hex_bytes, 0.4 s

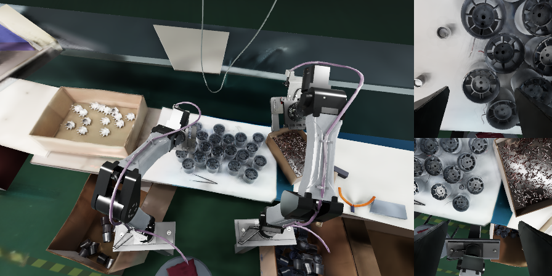R 273 614 416, -2 87 49, 100 -1 6, 87. L -94 834 461, 8 86 51, 99 -3 -11, 81. Camera 927, 1 86 51, 100 -2 0

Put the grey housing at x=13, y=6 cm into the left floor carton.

8008008008008008000007FF7FB7FF800800800114
